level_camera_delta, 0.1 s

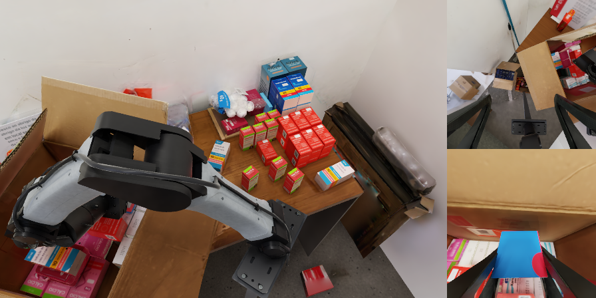R -253 587 322, 15 56 81, 98 -1 -18, 52. L -398 340 -88, -38 89 23, 52 0 86, 98. Camera 831, -1 81 58, 100 1 0

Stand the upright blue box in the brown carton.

R496491506505499501496 L500500500500500500501
